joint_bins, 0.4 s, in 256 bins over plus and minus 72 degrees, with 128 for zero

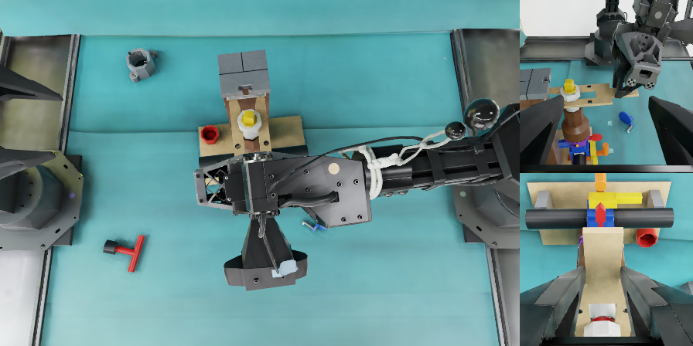R joints 8 25 -34 -16 98 -90, -16 14 237, 27 5 -96, -11 99 3, 23. L joints 2 -66 43 -4 29 4, 1 230 405, 0 -99 -14, -100 0 0, 60. Camera -158 -3 784, 26 2 -96, 0 -100 -2

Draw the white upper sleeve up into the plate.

128 128 127 128 129 128 0 128 128 128 128 128 128 229
